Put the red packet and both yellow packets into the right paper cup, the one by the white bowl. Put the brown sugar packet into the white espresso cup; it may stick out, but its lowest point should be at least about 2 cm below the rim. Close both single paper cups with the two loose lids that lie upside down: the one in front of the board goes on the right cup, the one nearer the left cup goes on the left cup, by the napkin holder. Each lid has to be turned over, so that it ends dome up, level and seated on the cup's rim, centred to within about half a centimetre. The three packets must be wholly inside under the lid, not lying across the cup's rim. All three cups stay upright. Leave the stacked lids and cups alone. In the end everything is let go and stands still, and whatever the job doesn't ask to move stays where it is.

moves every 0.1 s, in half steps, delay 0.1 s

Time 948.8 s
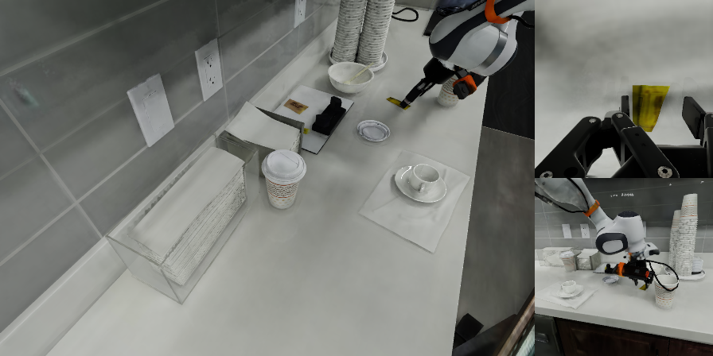C548 R614642457475593526427499432052e647516347

R496520517502506500500
R496518517502506501500
R494514518502506501492
R494510518502506501492
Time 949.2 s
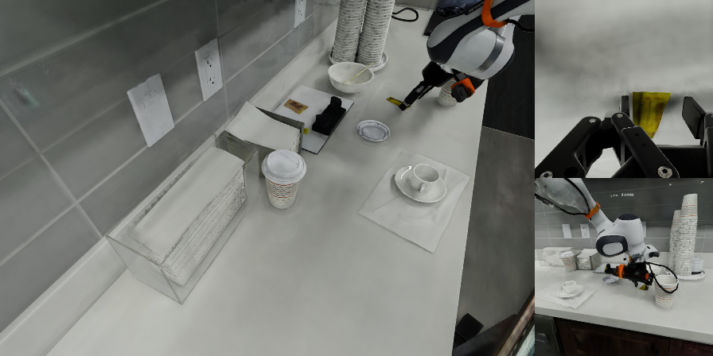C548 R614644457475593526427499432051e646517348

R496508517502504501460
R497508519502504500460
R498508517502504500460
R498508517502504500468
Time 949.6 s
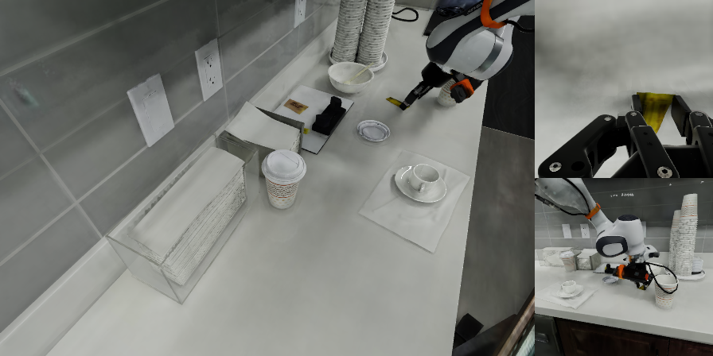C548 R614645458475593526426499432031e646518348

R498508515500504500469
R500512508500504500475
R499512504500502500484
R500512498498502499493
